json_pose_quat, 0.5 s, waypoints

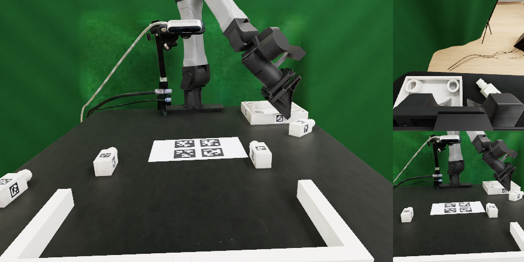R 183 253 28, -1 71 -71, 100 0 -2, 40. Camera 982 -15 251, -95 2 -31, 3 100 -3
{"arm": {"position": [0.183, 0.253, 0.028], "rotation": [0.275, -0.656, -0.651, -0.265], "gripper": 0.040}}

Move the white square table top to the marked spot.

{"arm": {"position": [0.187, 0.253, 0.027], "rotation": [0.276, -0.655, -0.651, -0.267], "gripper": 0.000}}
